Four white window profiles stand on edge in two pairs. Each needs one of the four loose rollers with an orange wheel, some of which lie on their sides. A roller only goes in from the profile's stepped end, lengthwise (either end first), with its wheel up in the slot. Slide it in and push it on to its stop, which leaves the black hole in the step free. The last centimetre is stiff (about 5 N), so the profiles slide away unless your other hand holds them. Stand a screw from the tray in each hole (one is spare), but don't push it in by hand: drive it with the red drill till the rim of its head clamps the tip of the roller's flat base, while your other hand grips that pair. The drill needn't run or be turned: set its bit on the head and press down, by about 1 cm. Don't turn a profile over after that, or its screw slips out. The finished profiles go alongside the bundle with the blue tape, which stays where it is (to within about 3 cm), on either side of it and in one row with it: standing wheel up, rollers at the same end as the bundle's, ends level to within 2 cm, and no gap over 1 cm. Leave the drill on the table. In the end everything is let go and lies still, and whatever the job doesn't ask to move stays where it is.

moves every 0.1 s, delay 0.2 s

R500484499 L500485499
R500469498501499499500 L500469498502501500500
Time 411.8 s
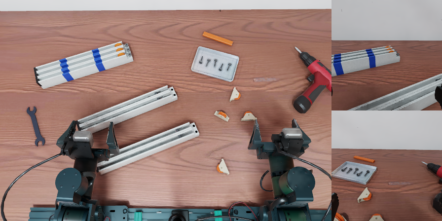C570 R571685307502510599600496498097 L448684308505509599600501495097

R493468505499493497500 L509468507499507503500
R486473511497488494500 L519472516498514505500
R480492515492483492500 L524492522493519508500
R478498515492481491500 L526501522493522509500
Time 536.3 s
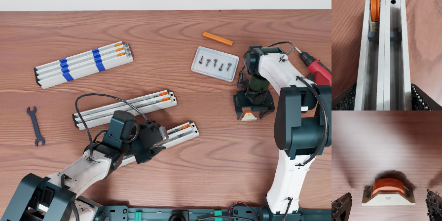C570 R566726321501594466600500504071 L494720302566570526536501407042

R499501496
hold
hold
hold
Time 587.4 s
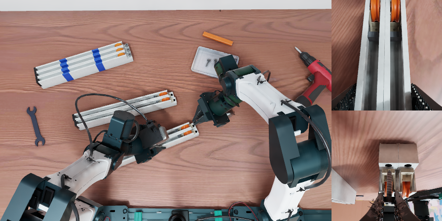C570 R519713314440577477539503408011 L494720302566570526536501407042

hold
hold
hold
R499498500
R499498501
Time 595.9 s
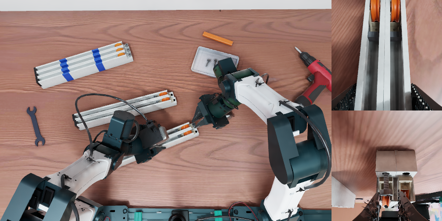C570 R519715313441578477538502408018 L494720302566570526536501407042

R517469537521493488505
R520482538521492484505
R520493537520492482500
R519503536518492480500
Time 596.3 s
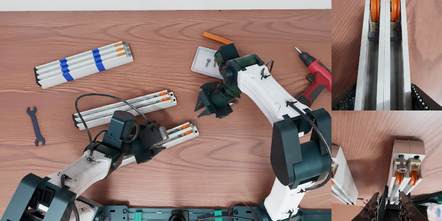C570 R521706321448584483544509411021 L494720302566570526536501407042

R518506534518492480500
R517505534518491479500
R515500534520491480500
R513498535520491480500
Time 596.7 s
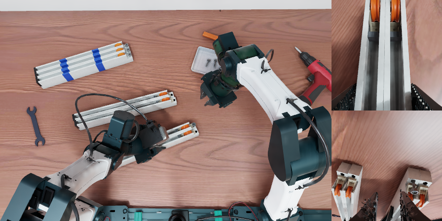C570 R527707330465594495553515417022 L494720302566570526536501407042

R514498534519491480500
R514497534519491479500
R516500531519491479500
R517501529518491478500
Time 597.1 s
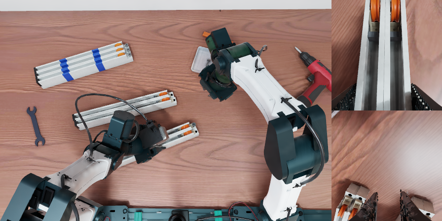C570 R530708339482598509564519426022 L494720302566570526536501407042

R519505525516491477500
R521510520513491476500
R521511520513492476500
R520509522514492477500
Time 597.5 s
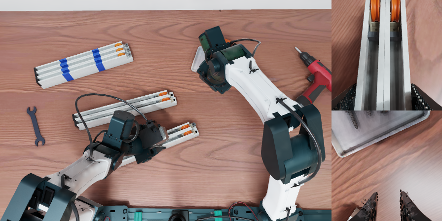C570 R534708348498596528575520437022 L494720302566570526536501407042

R520506525515492477500
R521505526515492477500
R521507526513492477500
R521509523511492478500
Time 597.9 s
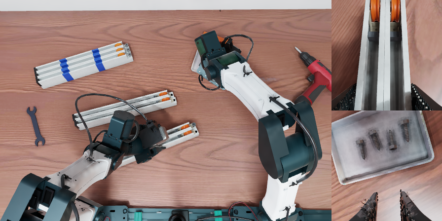C570 R538710357513588545583515447022 L494720302566570526536501407042

R518509517508494481500
R516511511505496484500
R514512508503498488500
R512513506503499491500
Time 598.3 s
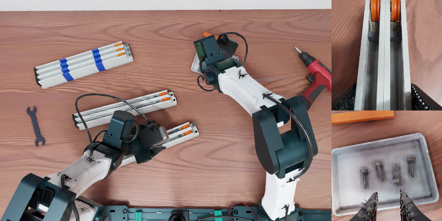C570 R541713365522578559590507457022 L494720302566570526536501407042

R510513505502500492500
R510510503501500494500
R509510501501501495500
R508509500501502497500
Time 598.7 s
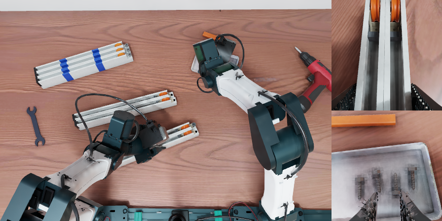C570 R542716368525574562592503460022 L494720302566570526536501407042

R508511500500502497500
R507511499500502498500
R507508499500502498500
R507505499500502498500
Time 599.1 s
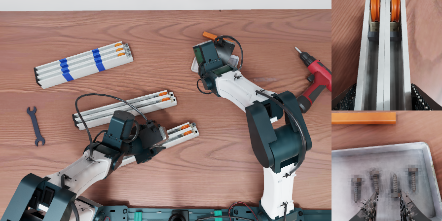C570 R543718368526574563592501461022 L494720302566570526536501407042

R507503500501503498500
R507503500501503498500
R507503500
R506503500
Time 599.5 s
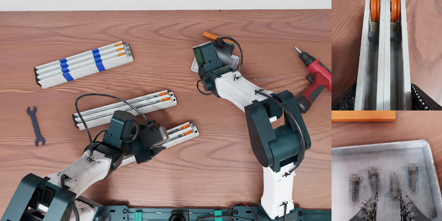C570 R543719368526574562592500461022 L494720302566570526536501407042

R506503500
R505503499
R505502500
R504502500
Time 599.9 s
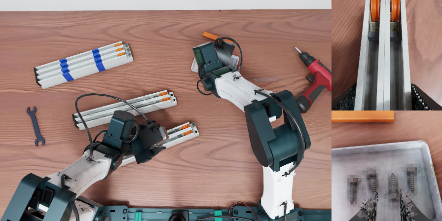C570 R543719368527573562592500460022 L494720302566570526536501407042

R504502500
R504502500
R504502500
R504501500
R504502500
R503501500
R503501500
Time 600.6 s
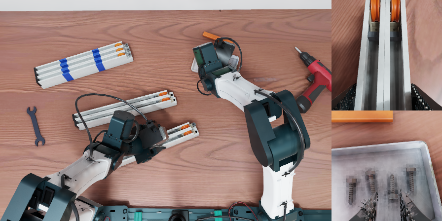C570 R544720368528573563592499460022 L494720302566570526536501407042

R503501500
R503501500
R503501500
R503501500
R504504500500500500500
R504506501500499500500
R504509501
R503511500
R501511499
R500511499
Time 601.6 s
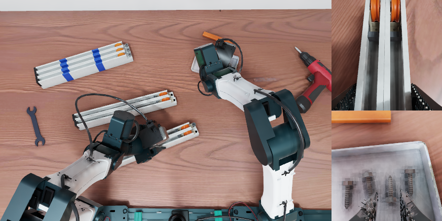C570 R544721368528572563591500460022 L494720302566570526536501407042

R500507500
R500507500
R500508500
R500507499
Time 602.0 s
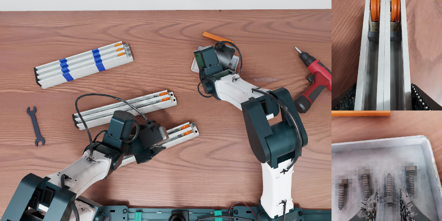C570 R545724368528572563592499460022 L494720302566570526536501407042

R500506499
R500503500
hold
hold
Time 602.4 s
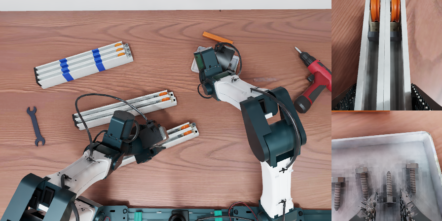C570 R545726368528572563592499460022 L494720302566570526536501407042

hold
R500501500500498501478
R500501500500499501478
R499501499499499501490
R499501499499499501490
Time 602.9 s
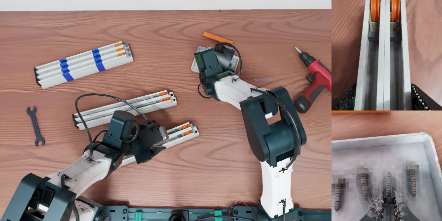C570 R545726369528572563592499460011 L494720302566570526536501407042

R499501499499499501490
R498489501500499502490
R496476503502500502490
R495464505503500503490
R493452508506501504490
R489444501504504511490
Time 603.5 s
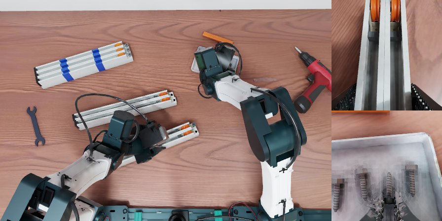C570 R545726368529573562592498460011 L494720302566570526536501407042

R485438492501508517490
R480441485499511523490
R476448484499513526490
R475458482497514527490
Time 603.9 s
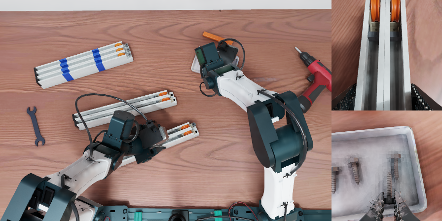C570 R546719362529580553590496456011 L494720302566570526536501407042

R475465480496514528490
R474466481495514528490
R474465480495514528490
R474465482495514528490
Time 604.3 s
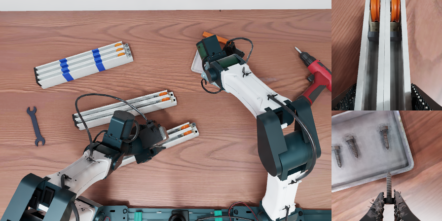C570 R543714353520590539582506443011 L494720302566570526536501407042

R475466481494514527490
R479468485495513524490
R482470489497511521490
R485472490498510518490
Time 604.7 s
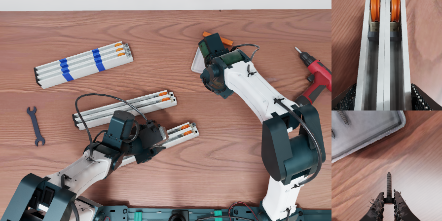C570 R538711344506597524572513431011 L494720302566570526536501407042

R486473489498509516490
R488475487497509515490
R489477486496508515490
R490479484495508515490
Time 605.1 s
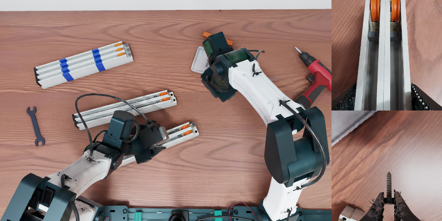C570 R535710340495598517563516424011 L494720302566570526536501407042

R490481482494508514490
R488481475491510517490
R486481470489512520490
R485478468488514522490
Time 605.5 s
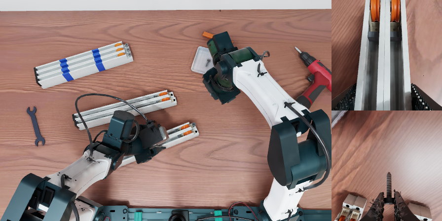C570 R534708336486598510555516418011 L494720302566570526536501407042

R483476468487514523490
R480475467487514524490
R479475467487514525490
R480478470489512522490
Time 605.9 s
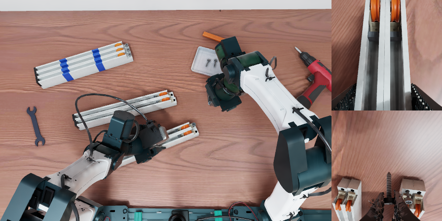C570 R531706327470595500541513410011 L494720302566570526536501407042

R482480474490511519490
R483482478492509517490
R485483480493509516490
R487488481494508514490
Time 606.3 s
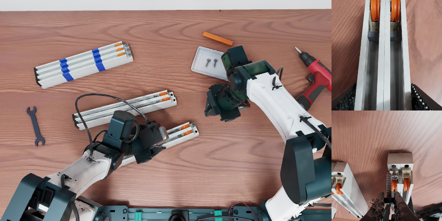C570 R527705318454589492529507405011 L494720302566570526536501407042

R488492484494507512490
R489494486495505510490
R490493489496504508490
R491491491498504507490
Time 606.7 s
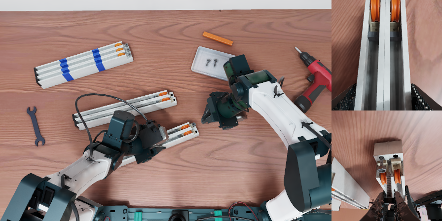C570 R525706312446583489522502402011 L494720302566570526536501407042

R492491494499503507490
R493492495500502506490
R493493497500501505490
R494494497501501504490
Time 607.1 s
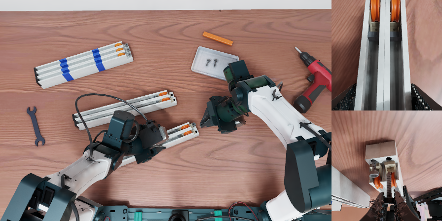C570 R524709310443581488519499402011 L494720302566570526536501407042

R494493498501501504490
R495492496500501504490
R494490497500500504490
R494489497500500504490
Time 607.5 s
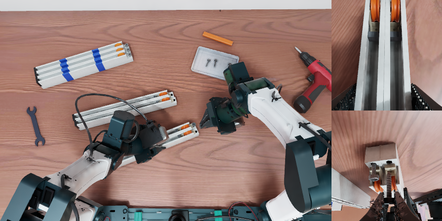C570 R524710310442581489519500402011 L494720302566570526536501407042

R494489498500500504490
R494489498500500504490
R494489498500500504490
R494489498500500504490
R494489498500500504490
R495490498500501503490
R496491500
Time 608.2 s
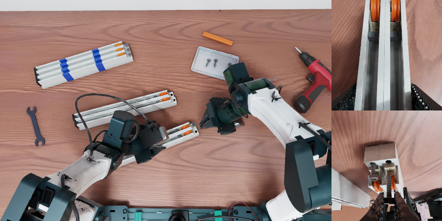C570 R524710310442580489519500402011 L494720302566570526536501407042

R498492500
R499494500
R499494500
R499495501
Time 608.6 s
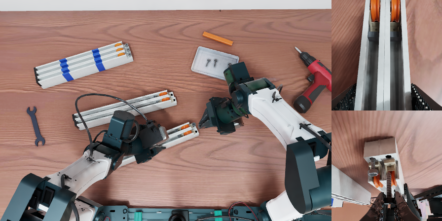C570 R523709310440579489518500402011 L494720302566570526536501407042

R499495501
R499495500
R499495500
R499495500
R499495500
R499495500
R499496500
R499497501
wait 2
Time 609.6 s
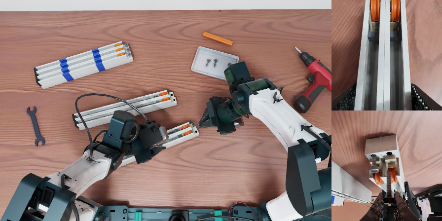C570 R523708310440579490517501401011 L494720302566570526536501407042

hold
R496503499
R492506497501499499490
R492506495
R496510494
R500512496
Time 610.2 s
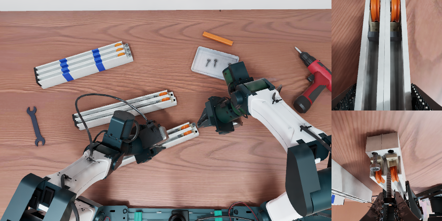C570 R521708310439579490517501402011 L494720302566570526536501407042

R501511497
R501512497
R501514497
R501514496
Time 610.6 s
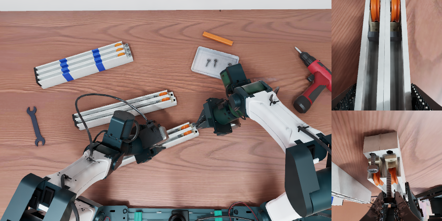C570 R521709310439579491517502402011 L494720302566570526536501407042

R501516496
R501517496
R501517496
R501516495497500498490
